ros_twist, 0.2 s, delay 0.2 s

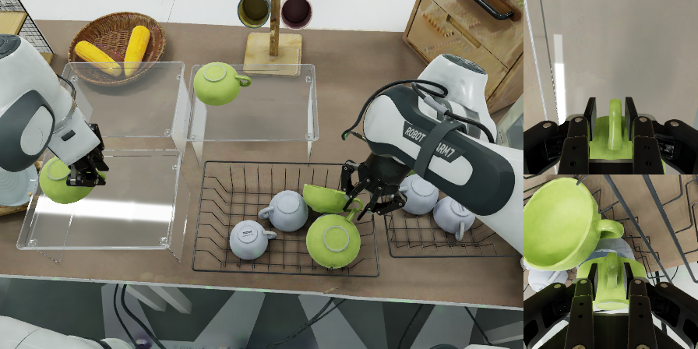R 324 -143 108, -31 32 -90, -54 -84 -12, 30. L 357 379 152, 0 -2 -100, -100 -4 0, 30. Camera -8 4 855, 47 6 -88, 6 -100 -3

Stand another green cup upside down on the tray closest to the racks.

right_twist: {linear: {x: -0.002, y: -0.003, z: 0.002}, angular: {x: -0.01, y: 0.03, z: 0.00}}
right_gripper: {position: 0.000}
left_twist: {linear: {x: 0.000, y: -0.001, z: 0.030}, angular: {x: 0.00, y: 0.00, z: 0.00}}
left_gripper: {position: 0.030}
